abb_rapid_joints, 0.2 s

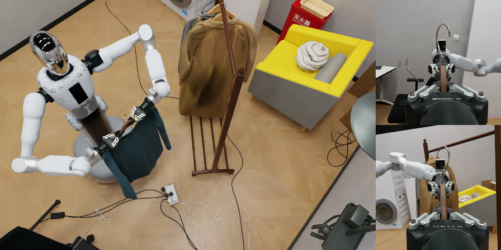R joints -5 44 -17 97 64 -23 -58, 440 37 1139, -9 99 -11, 99 8 -11, 12. L joints 114 23 -73 -103 -98 -11 55, 438 76 1154, 8 -99 -10, -99 -9 11, 12. Camera 1183 -209 2575, -31 33 -89, 71 70 1
T_ROB_R: MoveAbsJ [-4.8,43.7,-17.2,96.7,63.6,-22.9,-57.8], vmax, fine, tool0;
T_ROB_R: g_MoveTo 12.4;
T_ROB_L: MoveAbsJ [114.2,23.2,-72.8,-102.5,-97.8,-10.9,55.3], vmax, fine, tool0;
T_ROB_L: g_MoveTo 12.3;

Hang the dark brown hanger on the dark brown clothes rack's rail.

T_ROB_R: MoveAbsJ [-4.7,43.7,-17.3,96.7,63.6,-22.9,-57.5], vmax, fine, tool0;
T_ROB_R: g_MoveTo 51.3;
T_ROB_L: MoveAbsJ [114.1,23.0,-72.7,-102.6,-97.6,-11.0,55.0], vmax, fine, tool0;
T_ROB_L: g_MoveTo 0.0;
